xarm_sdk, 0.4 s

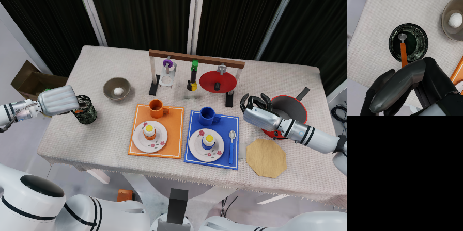R 453 -210 207, 90 -4 -43, -5 98 -19, 38, tips -24 98 118, -41 128 136, -37 79 86, -44 88 62, -63 86 55. L 344 413 139, 17 1 -99, 48 -87 8, 32, tips 5 92 116, 25 120 142, 24 83 82, 40 84 70, 57 81 61. Camera 5 1 834, 47 7 -88, 15 -99 0
right.set_servo_cartesian([453.5, -210.1, 206.8, -156.0, 61.8, -155.4])
right.set_gripper_position(308)
right.move_thumb(-23.6, 97.6, 118.2)
right.move_index(-40.7, 128.3, 136.4)
right.move_middle(-36.9, 78.9, 86.1)
right.move_ring(-44.1, 87.6, 61.9)
right.move_little(-63.3, 85.8, 54.7)
left.set_servo_cartesian([343.7, 413.3, 138.7, 175.5, -8.8, 29.4])
left.set_gripper_position(268)
left.move_thumb(5.5, 92.4, 116.5)
left.move_index(24.9, 119.9, 141.7)
left.move_middle(24.2, 83.2, 81.8)
left.move_ring(39.9, 83.9, 69.8)
left.move_little(57.1, 81.4, 60.7)

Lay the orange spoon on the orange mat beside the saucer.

right.set_servo_cartesian([453.4, -209.9, 207.5, -156.1, 61.8, -155.5])
right.set_gripper_position(367)
right.move_thumb(-23.6, 97.7, 118.1)
right.move_index(-40.7, 128.1, 136.3)
right.move_ring(-44.2, 87.6, 62.0)
right.move_little(-63.3, 85.8, 54.8)
left.set_servo_cartesian([346.9, 413.9, 116.9, 176.1, -9.1, 28.8])
left.set_gripper_position(255)
left.move_thumb(5.5, 92.3, 116.6)
left.move_index(24.9, 120.1, 141.7)
left.move_middle(24.1, 83.2, 81.6)
left.move_ring(39.9, 83.9, 69.9)
